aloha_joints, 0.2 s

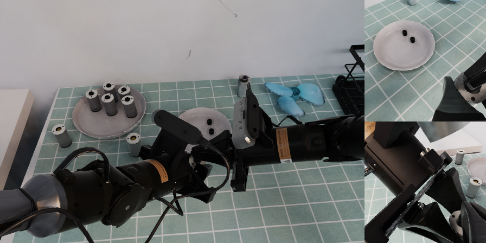R joints 25 112 -57 -77 -55 41, 332 23 140, 17 93 -33, 98 -18 0, 0. L joints -38 94 -45 1 -7 0, 329 27 108, 59 -50 -63, -65 -76 0, 30. Camera 18 36 566, 67 3 -74, -1 -100 -5
[-0.659, 1.643, -0.794, 0.010, -0.124, -0.001, 0.30, 0.438, 1.951, -0.991, -1.338, -0.956, 0.716, 0.00]

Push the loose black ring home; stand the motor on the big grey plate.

[-0.664, 1.616, -0.813, 0.025, -0.171, -0.011, 0.14, 0.438, 1.998, -0.945, -1.320, -0.930, 0.662, 0.00]
